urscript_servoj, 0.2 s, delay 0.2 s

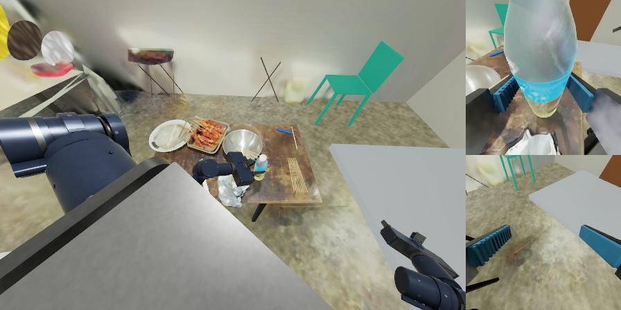R joints 112 -91 72 75 -11 -49 -158, 648 -397 139, 76 2 -65, 2 -100 -1, 92. L joints -61 -129 100 -122 -14 49 60, 500 198 176, 79 -44 -43, -48 -88 1, 57. Torso joints 541. Base. Head 41 56. Camera 133 54 821, 42 37 -83, 66 -75 0
servoj([1.9537, -1.5901, 1.2643, 1.3075, -0.1834, -0.8522, -2.7598]) # right
rq_move(1) # right
servoj([-1.0663, -2.2433, 1.7513, -2.1332, -0.2405, 0.8498, 1.0548]) # left
rq_move(97) # left
set_torso([0.541])
set_base([0.000, 0.000, 0.0000])
set_head([0.7178, 0.9696])

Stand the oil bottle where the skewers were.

servoj([-1.1832, -2.2377, 1.8615, -1.7663, 0.0042, 0.5317, 0.8027]) # left
rq_move(134) # left
set_base([0.000, 0.000, -0.0008])
set_head([0.7161, 0.9679])
